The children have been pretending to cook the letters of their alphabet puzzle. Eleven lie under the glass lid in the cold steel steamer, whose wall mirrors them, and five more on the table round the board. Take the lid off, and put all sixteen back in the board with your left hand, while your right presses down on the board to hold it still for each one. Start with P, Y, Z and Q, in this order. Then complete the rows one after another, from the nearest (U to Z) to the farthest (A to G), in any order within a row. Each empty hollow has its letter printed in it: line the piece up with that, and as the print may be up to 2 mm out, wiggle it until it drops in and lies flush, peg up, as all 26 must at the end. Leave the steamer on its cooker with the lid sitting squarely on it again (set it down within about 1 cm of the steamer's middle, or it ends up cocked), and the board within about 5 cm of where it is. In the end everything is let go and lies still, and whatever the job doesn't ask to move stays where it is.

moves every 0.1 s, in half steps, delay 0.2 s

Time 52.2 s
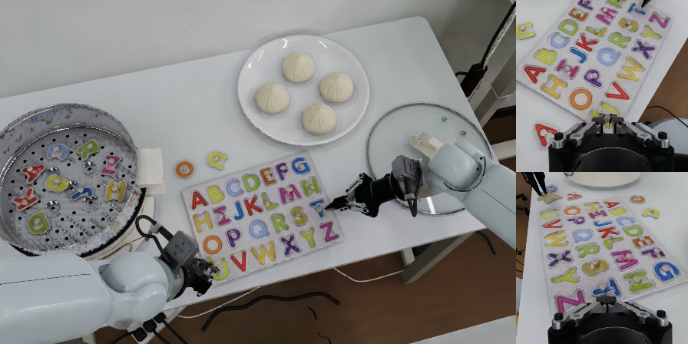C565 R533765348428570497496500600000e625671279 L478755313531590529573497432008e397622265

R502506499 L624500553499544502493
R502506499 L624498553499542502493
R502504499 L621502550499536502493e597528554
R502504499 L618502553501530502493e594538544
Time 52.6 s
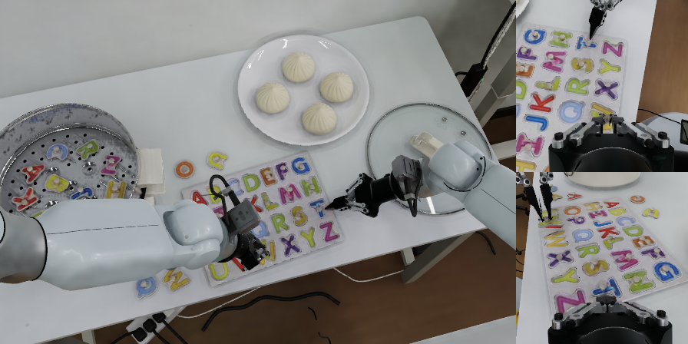C565 R533765348428570497496500600000e625671279 L504755321538591515545495411008e417623282

R502506499 L584524535500518500493
R502506499 L549540524501512498493
R502504499 L512542509
R502504499 L503530505
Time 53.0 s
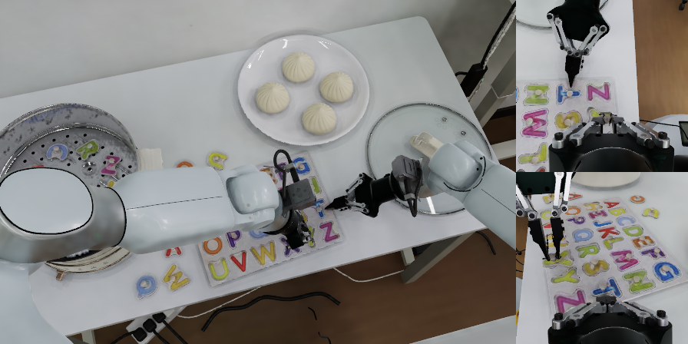C565 R533765348428570497496500600000e625671279 L524757329540591507527495404008e434629290

R502506499 L499514502e495522496
R502506499 L501504498e493514496
R502504499
R502504499
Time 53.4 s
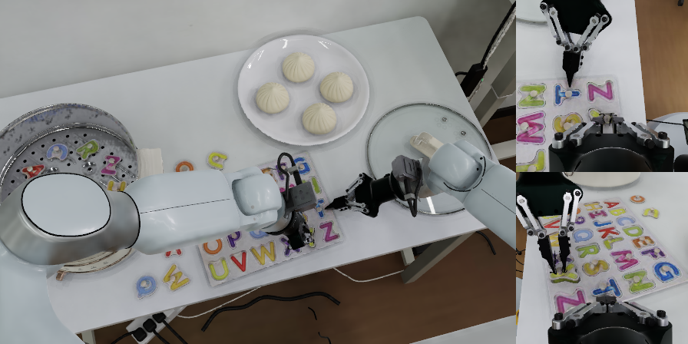C565 R533765348428570497496500600000e625671279 L525762330540592506525496403008e436634291

R502506499
R502506499
R502504499
R502504499
R502506499
R502506499
R502504499
R502504499
R502506499
R502506499 L500502500
R502504499 L499504502
R502504499 L500504500
R502506499 L499504502
R502506499 L500504500
R502504499 L500506500e495512496
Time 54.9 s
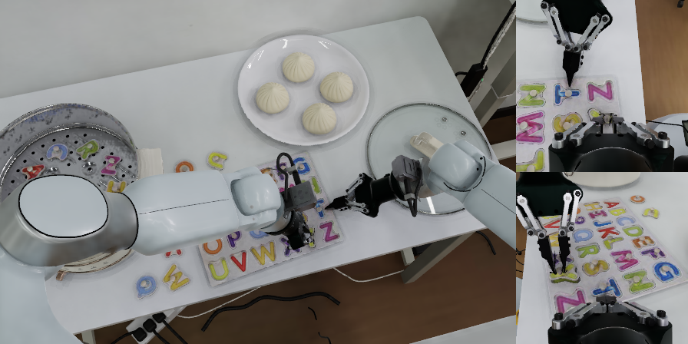C565 R533765348428570497496500600000e625671279 L525762330540591506526495404008e436634290

R502504499 L500506500e495514496
R502506499 L502504501
R502506499
R502504499
R502504499 L499502502
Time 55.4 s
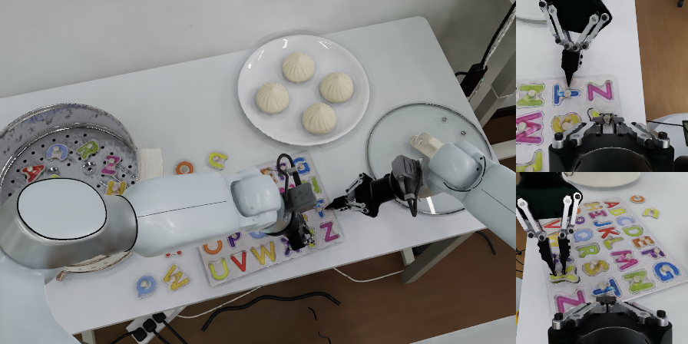C565 R533765348428570497496500600000e625671279 L525763330540591506526495403008e435636290

R502506499 L499502504
R502506499 L501502502
R502504499 L504502499
R502504499 L502502501502502499493
R502506499 L499502502505502497493
R502506499 L500504500505500495493
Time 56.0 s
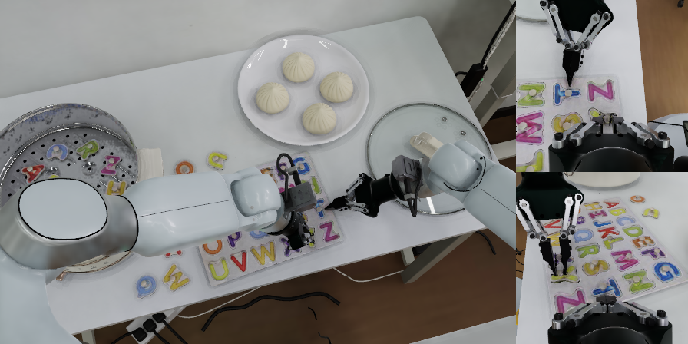C565 R533765348428570497496500600000e625671279 L525763330540591506526495403008e435636290

R502504499 L501504498
R502504499 L499504498505500497493
R502506499 L498502499505500495493
R502506499
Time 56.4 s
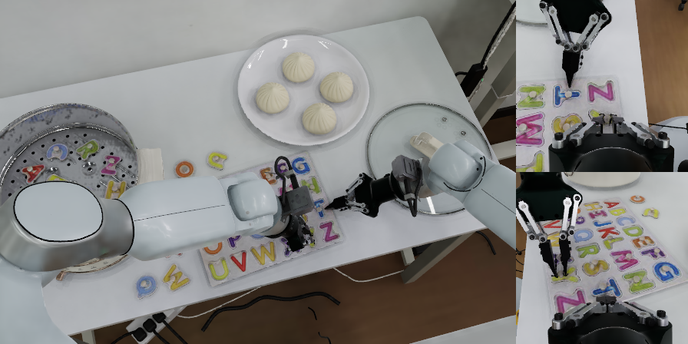C565 R533765348428570497496500600000e625671279 L525764330542590509525498403008e434637289

R502504499
R502504499
R502506499
R502506499
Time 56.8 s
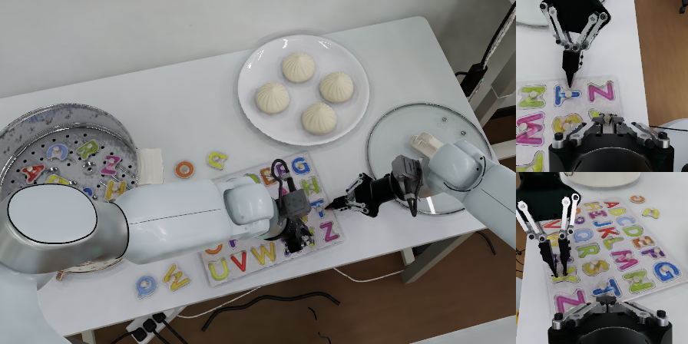C565 R533765348428570497496500600000e625671279 L525764330544589510525499403008e432638289

R502504499
R502504499
R502506499
R502506499
R502504499
R502504499
R502506499
R502506499
R502504499 L500500500500500500518
R502504499 L500500500500500500518
R502506499 L500500500500500500515
R502506499
R502504499
R502504499
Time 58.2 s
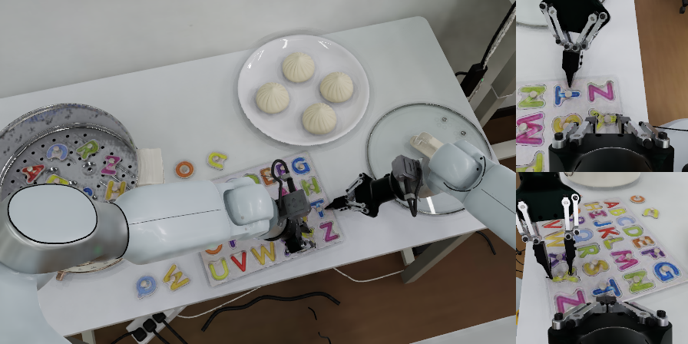C565 R533765348428570497496500600000e625671279 L525764330544589510525499403025e432638289

R502506499
R502506499 L500486500
R502504499 L500472500
R502504499 L487438509500492500500
R502506499 L473412513502482501500
R502506499 L440406521502472501500
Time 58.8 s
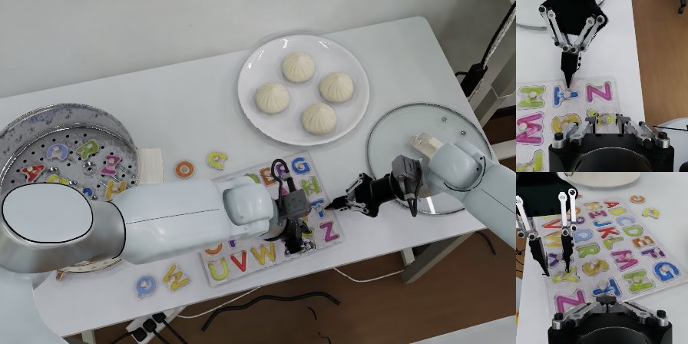C565 R533765348428569497496500600000e625671279 L525761329544589510526498403025e430635288

R502504499 L416414520501468498500
R502504499 L398422526502460499500
R502506499 L398422526502456501500
R502506499 L403422521500454500500e443432451
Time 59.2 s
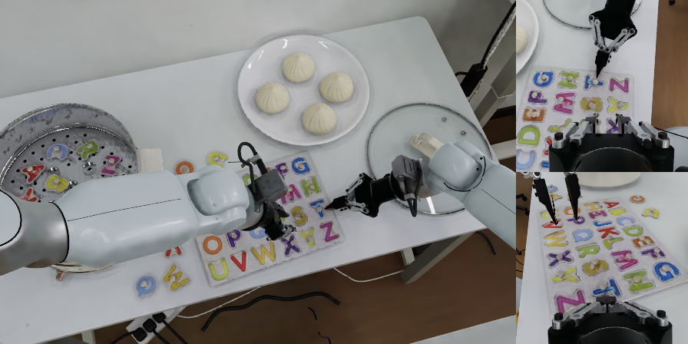C565 R533765348428569497496500600000e625671279 L510745334540589520547499412025e417625282

R502504499 L401420527502452499500e453424452
R502504499 L395422527504450501500
R502506499 L394424525502446501500
R502506499 L400424524500446500500e468444450
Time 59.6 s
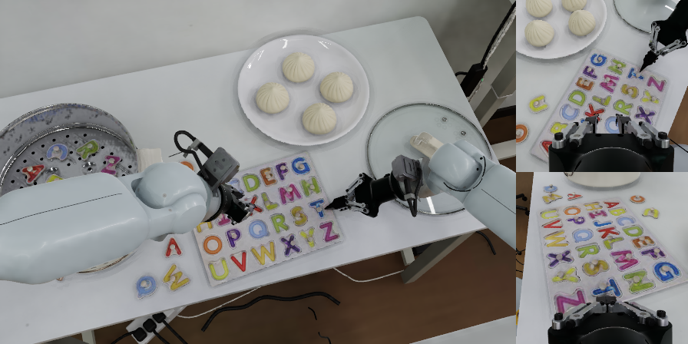C565 R533765348428569497496500600000e625671279 L489730339530589534575500433025e404614271

R502504499 L399422528502446501500e479438455
R502504499 L392424532504448501500
R502506499 L389430528502448501500
R502506499 L386440531502448501500
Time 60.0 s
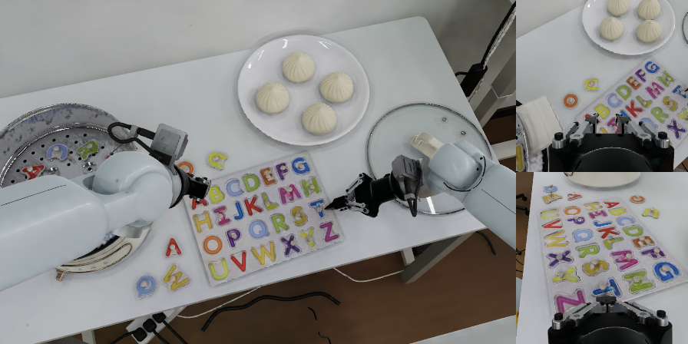C565 R533765348428569497496500600000e625671279 L467716344515589543595500468025e397605261

R502504499 L385446535504450501500e491468471
R502504499 L378476535504454501500e493482479
R502506499 L374500536502456501500
R502506499 L402550523500462500500
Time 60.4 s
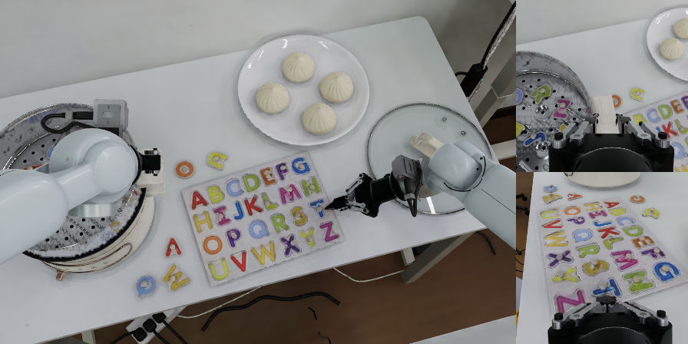C565 R533765348428569497496500600000e625671279 L444706350498589546600500504025e393601254

R502504499 L434588515500468500500
R502504499 L473594499498480501500
R502506499 L490574499498486501500
R502506499 L504544501
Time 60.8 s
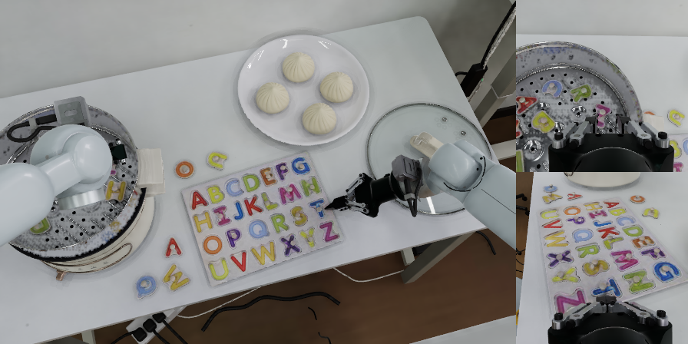C565 R533765348428569497496500600000e625671279 L427717354486588545596500529025e393605255

R502504499 L502528501e498526506
R502504499 L499510502e494516498
R502506499
R502506499
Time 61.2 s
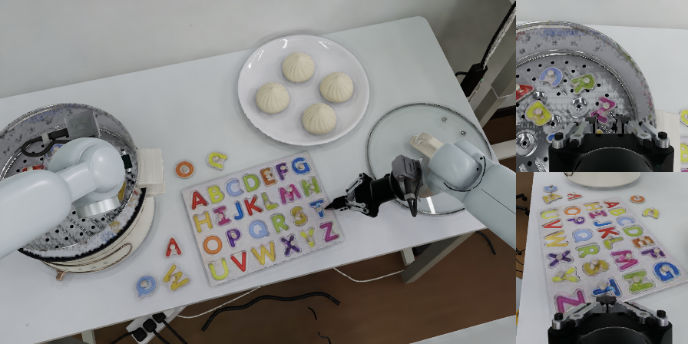C565 R533765348428569497496500600000e625671279 L427725354484589543594501533025e394610259

R502504499
R502504499
R502506499
R502506499
R502504499
R502504499
R502506499
R502506499
R502504499
R502504499
R502506499 L498502508
R502506499 L496506514
R502504499 L495512519
R502504499 L494516521
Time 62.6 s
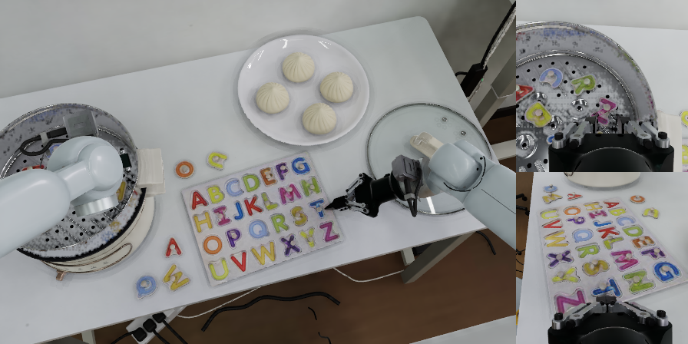C565 R533765348428569497496500600000e625671279 L426725355484589543594501533025e394611259

R502506499 L493516519
R502506499 L494516515
R502504499 L498516508
R502504499 L499514504
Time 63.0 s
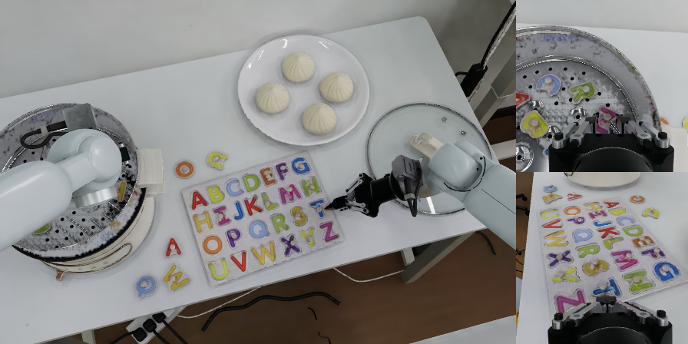C565 R533765348428569497496500600000e625671279 L424728359484589544594501533025e395613262

R502506499 L502512501
R502506499 L502510501
R502504499 L502506501500502500475
R502504499 L500504500500502500475e497510497
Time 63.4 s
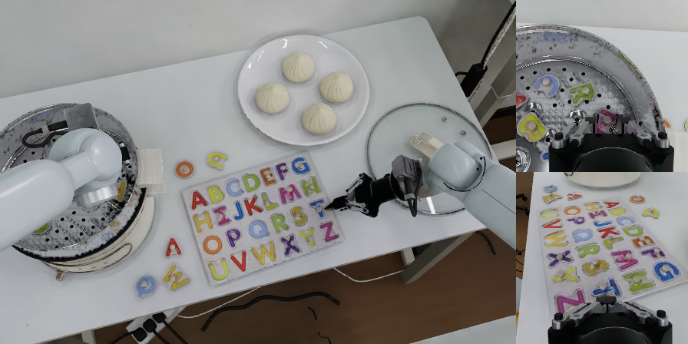C565 R533765348428569497496500600000e625671279 L424730360484589543594501533025e396614263

R502506499 L501504498500500500485
R502506499 L499504496500498500493
R502504499 L499504496500500500493
R502504499 L501504496498500499493
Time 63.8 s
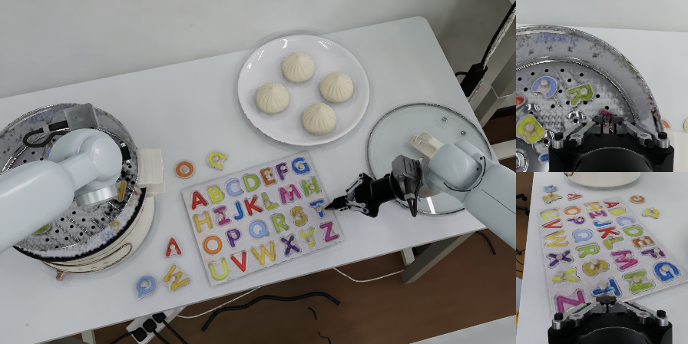C565 R533765348428569497496500600000e625671279 L424730361484588544595500533008e395615262

R502506499 L501490496
R502506499 L501476498
R502504499 L502440501500506500493
R502504499 L500406506502510501493
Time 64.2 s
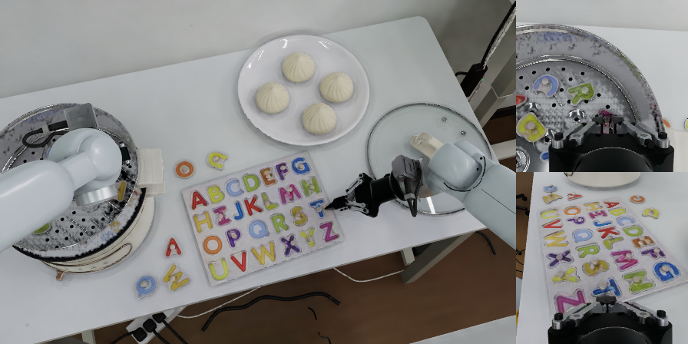C565 R533765348428569497496500600000e625671279 L424729360484589543594501533008e395614262

R502506499 L505378514504516501493
R502506499 L511368513504522501493
R502504499 L554402529504528499493
R502504499 L594442544504530499493
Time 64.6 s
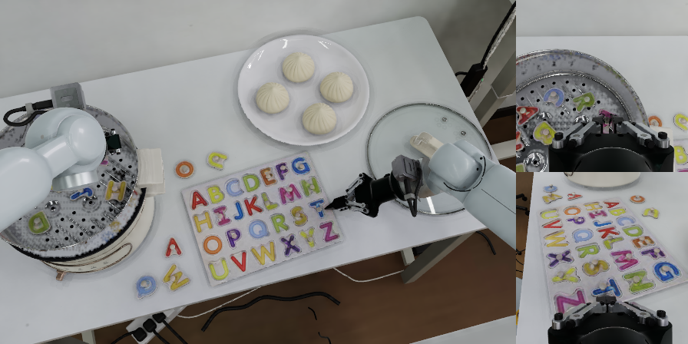C565 R533765348428569497496500600000e625671279 L425713359488590543597501524008e394607258

R502506499 L620484545502532501493
R502506499 L619498549502534501493
R502504499 L614528546501536498493e563494565
R502504499 L608544544502534499493e567500566
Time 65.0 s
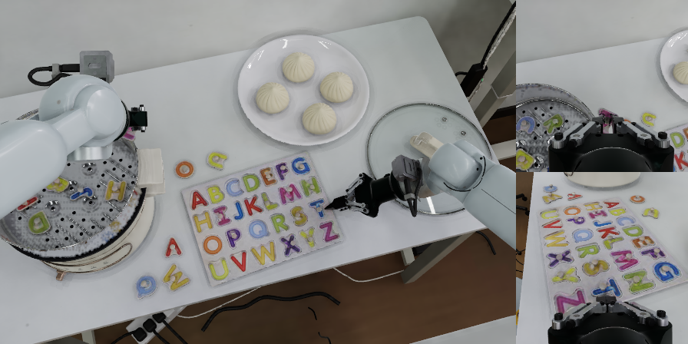C565 R533765348428569497496500600000e625671279 L444703367498589546600501502008e399602262

R502506499 L591562539501534502493
R502506499 L589572537499536502493
R502504499 L582586533499534502493
R502504499 L580590534500534500493e570550556
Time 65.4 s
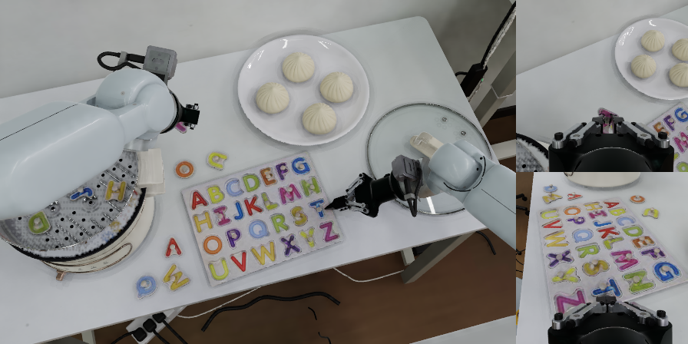C565 R533765348428569497496500600000e625671279 L466713375511589545597500475008e412604275

R502506499 L580594532500532500493e574556554
R502506499 L573590537501532502493
R502504499 L566598531502528501493
R502504499 L553606527502526501493
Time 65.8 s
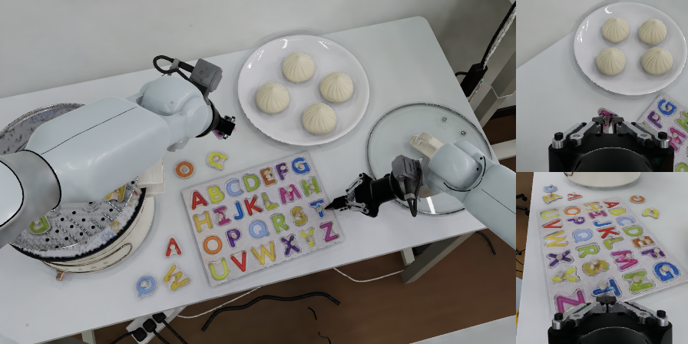C565 R533765348428569497496500600000e625671279 L483731380522589540587500452008e425615285

R502506499 L527614516500522500493
R502506499 L506614510500518500493
R502504499 L490592508499510502493e525586499
R502504499 L493568504499506502493e513576491
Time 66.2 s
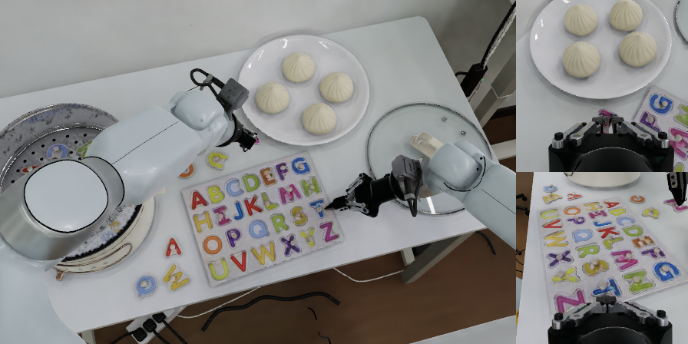C565 R533765348428569497496500600000e625671279 L494752384530589536577500436008e438631291

R502506499 L502536507
R502506499 L503522505
R502504499 L505506504502498499518
R502504499 L504502501501500498518
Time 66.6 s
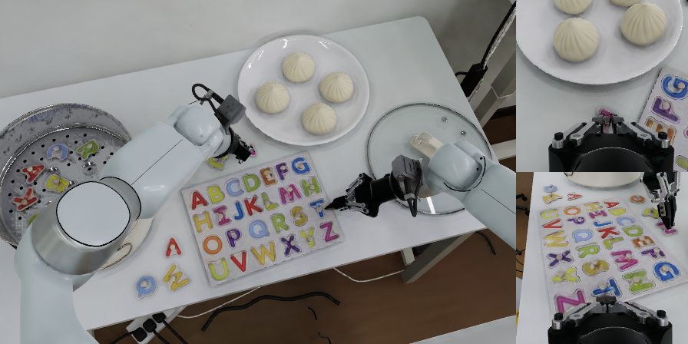C565 R533765348428569497496500600000e625671279 L492764384530589534574501432008e441645290

R502506499 L503502497501500498515
R502506499 L497500503
R502504499
R502504499 L501498502
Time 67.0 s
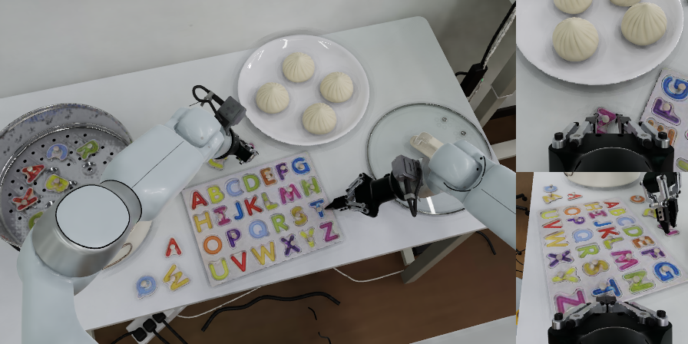C565 R533765348428569497496500600000e625671279 L492765384531589534574500433025e441646290

R502506499
R502506499 L500484500
R502504499 L499470498
R502504499 L499468496505480497500
